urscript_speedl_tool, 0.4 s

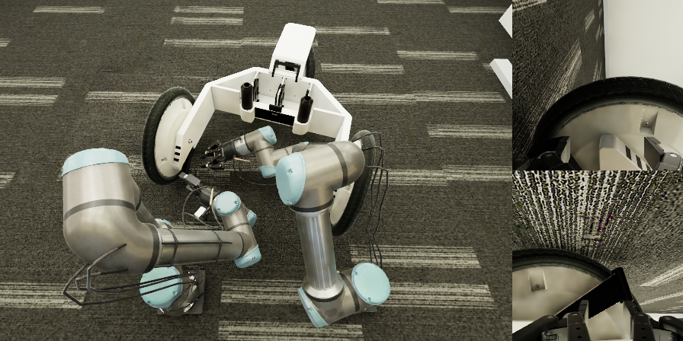R -218 954 598, -90 42 -14, 15 0 -99, 41. L -270 905 481, -80 11 58, -9 -99 7, 80. Camera 1076, 1 86 50, 100 -1 0

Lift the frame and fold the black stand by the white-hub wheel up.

speedl(in_tool([-0.002, 0.006, -0.007, 0.00, 0.00, 0.00]), a=5) # right
rq_move(137) # right
speedl(in_tool([0.007, -0.003, -0.007, 0.00, 0.00, 0.00]), a=5) # left
rq_move(23) # left
